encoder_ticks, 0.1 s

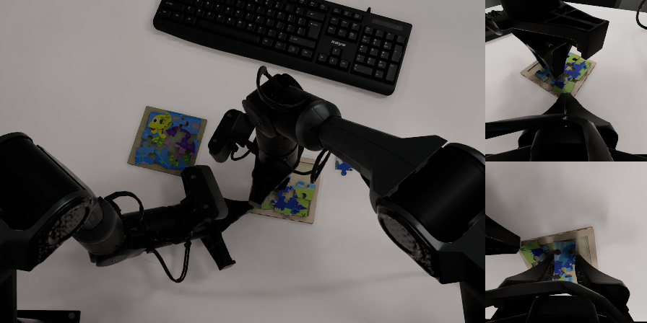R joints 42 123 -79 1 58 -26, 273 -48 18, -10 -5 -99, 91 -41 -7, 31. L joints -41 122 -22 26 -61 -1, 219 4 15, 35 -77 -53, -91 -42 0, 0. Camera 7 -9 852, 33 2 -94, 3 -100 -1
2529,3449,1146,2059,2707,1751,31,1584,3433,1797,2348,1359,2042,0

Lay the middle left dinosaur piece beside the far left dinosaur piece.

2530,3449,1149,2064,2708,1750,25,1583,3425,1793,2352,1388,2031,0
